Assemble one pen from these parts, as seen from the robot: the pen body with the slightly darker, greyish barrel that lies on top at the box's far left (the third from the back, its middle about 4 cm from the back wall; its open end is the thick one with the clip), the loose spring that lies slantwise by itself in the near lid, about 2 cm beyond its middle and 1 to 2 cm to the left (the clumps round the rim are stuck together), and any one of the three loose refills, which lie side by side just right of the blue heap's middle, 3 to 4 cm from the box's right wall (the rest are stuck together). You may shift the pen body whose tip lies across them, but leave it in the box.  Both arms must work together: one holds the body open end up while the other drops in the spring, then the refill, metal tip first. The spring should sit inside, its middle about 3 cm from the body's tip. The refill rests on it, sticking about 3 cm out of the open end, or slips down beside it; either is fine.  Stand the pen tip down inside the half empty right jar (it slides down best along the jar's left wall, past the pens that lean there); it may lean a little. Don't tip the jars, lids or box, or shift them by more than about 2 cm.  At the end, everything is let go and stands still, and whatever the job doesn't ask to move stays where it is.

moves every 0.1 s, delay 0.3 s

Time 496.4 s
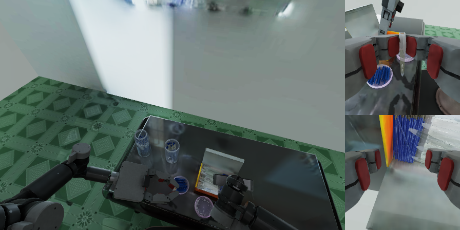C548 R576715329526590536405516527096e587623246 L507690309593537494494501400013e408612271 E500548

R502501499 Le505506491
R501500499 Le505506491
R502500499 Le505506491
R502500499 Le505506491
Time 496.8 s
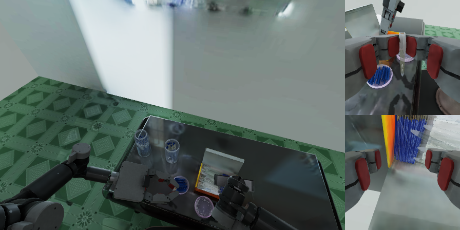C548 R576715329526590536405516527096e587624245 L507690309593537494494501400013e408612271 E500548

Le505506491
Le505506491
Le505506491
Le505506491
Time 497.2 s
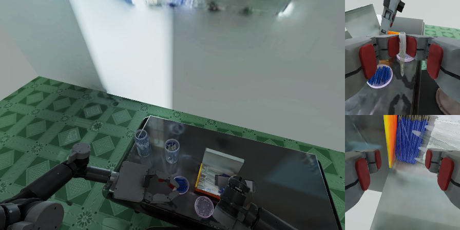C548 R577715328526590536405517527096e588624245 L507690309593537495494501400013e408612271 E500548

Le505506491
Le505506491
Le505506491
R502497500 Le503506490
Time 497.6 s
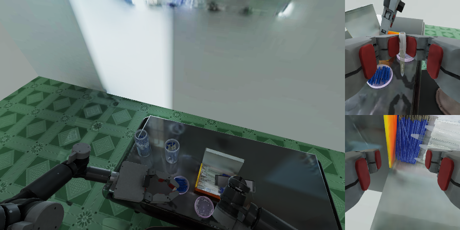C548 R577715328526590536405517527096e588624245 L507690309593537495494501400013e408612271 E500548

R505493500 Le503506490
R508497503497497503500 Le502506491
R510503505495495506500 Le502506491
R511503506495496506500 Le502506491
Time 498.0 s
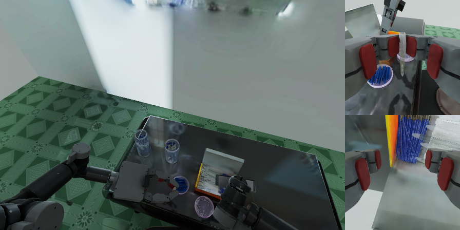C548 R578713328526590536405517526096e589624245 L507690310593537495494501400013e408612271 E500548

R510503505495497505500 Le502506491
R509502506496497505500 Le502506491
R508502506496497505500 Le502506491
R507502505496498504500 Le502506491
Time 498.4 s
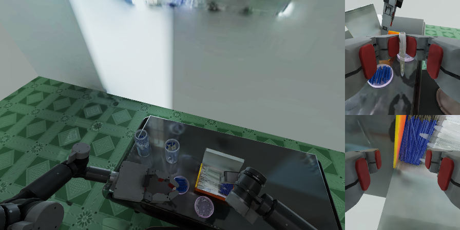C548 R582715329516594529402511519096e595624247 L507690310593537495494501400013e408612271 E500548

R505501503498499502500 Le502506491
R504501503498499502500 Le502506491
R505502503497498503500 Le503506491
R506501504497498503500 Le503506491
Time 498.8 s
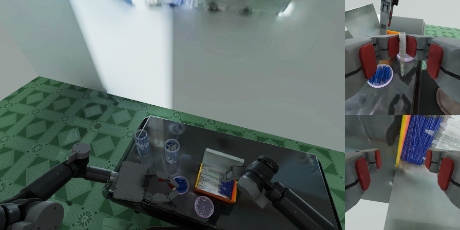C548 R585716331510596525401506515096e600623251 L507690310593537495494501400013e408612271 E500548

R505502503498498502500 Le502506491
R504501503498498502500 Le502506491
R504501502498499502500 Le502506491
R504501503498499502500 Le502506491
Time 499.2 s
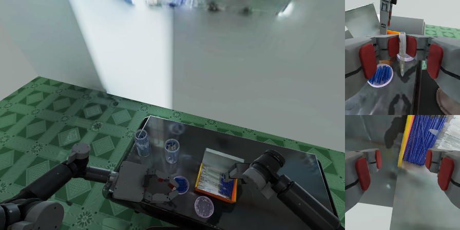C548 R587717332505598521401502511096e603621254 L507690310593537495494501400013e408612270 E500548

R503501502 Le502506491
R502502501 Le502506491
R500503500 Le502506491
R500503500 Le502506491
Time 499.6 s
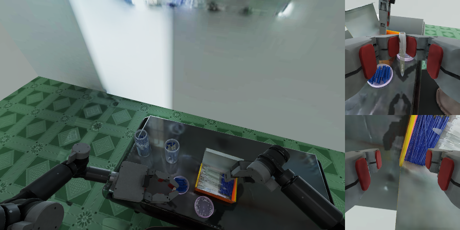C548 R588717333502598518400500509096e604620257 L507690310593537495494501400013e408612271 E500548

R500503500 Le502506491
R500502500 Le503506491
R500502500 Le503506491
R499503500 Le502506491
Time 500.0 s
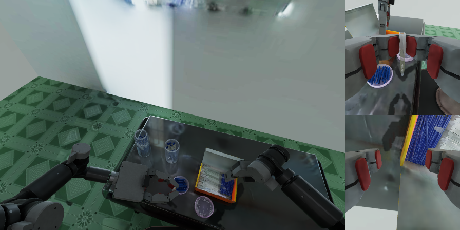C548 R588718333502598518400500509096e605620257 L507690310593537495494501400013e408612271 E500548

R500503500 Le502506491
R500502500 Le502506491
R500502500 Le502506491
R500503500 Le502506491
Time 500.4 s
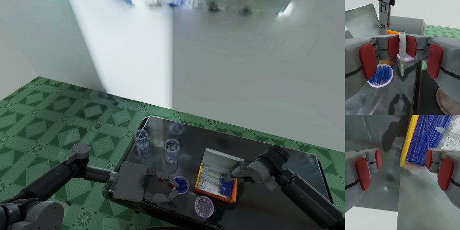C548 R588719333502598518400500509096e605620257 L507690310593537495494501400013e408612270 E500548

R500502500 Le502506491
Le502506491
Le502506491
Le502506491
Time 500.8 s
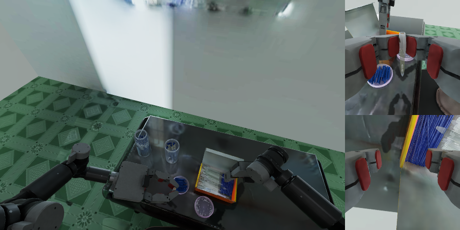C548 R588720333502598518400500509096e605620257 L507690310593537495494501400013e408612270 E500548

Le503506491
Le503506491
Le502506491
Le502506491
Le502506491
R500502500 Le503506491
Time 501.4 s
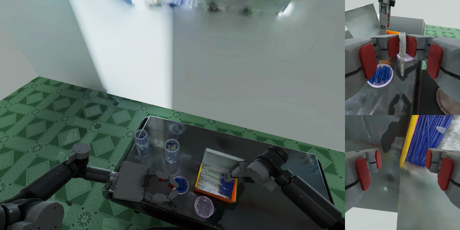C548 R588720333502598518400500509096e605620257 L507690310593537495494501400013e408612270 E500548

R500503500 Le503506491
R500502500 Le502506491
R501502501 Le502506491
R501502501 Le503506491
R500502500 Le503506491
R500502500 Le502506491
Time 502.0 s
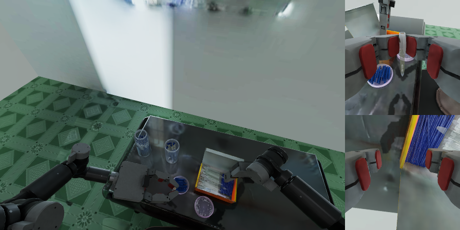C548 R588721333502598518400500509096e605620257 L507690310593537495494501400013e408612270 E500548

R501502501 Le502506491
R501502501 Le502506491
R500502500 Le502506491
Le502506491
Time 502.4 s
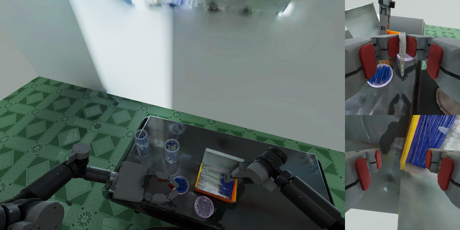C548 R589722333502598518400500509096e605620257 L507690310593537495494500400013e408612270 E500548

Le503506491
Le503506491
Le502506491
Le502506491
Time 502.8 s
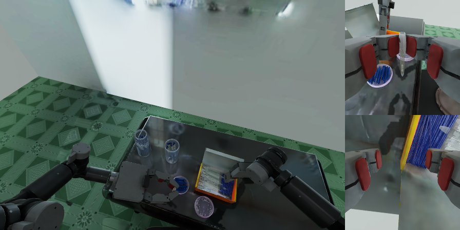C548 R589722333502598518400500509096e605620257 L507690310593537495494500400013e408612270 E500548

Le502506491
R500501500 Le503506491
R499502501 Le503506491
R499502501 Le503506491
Le502506491
Le504506491
Le503506491
